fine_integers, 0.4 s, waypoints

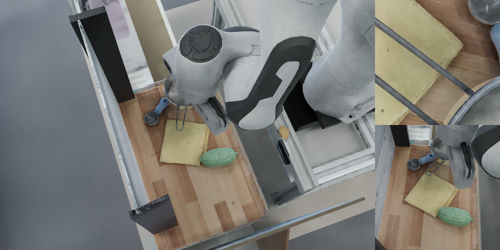R 341 -58 79, 2 -1 -100, 24 -97 1, 5. Camera 467 253 980, -10 -28 -95, -94 33 0
34121,-5831,7880,31065,3817,258,483

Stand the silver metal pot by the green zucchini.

32889,-5482,8663,31226,3593,41,0
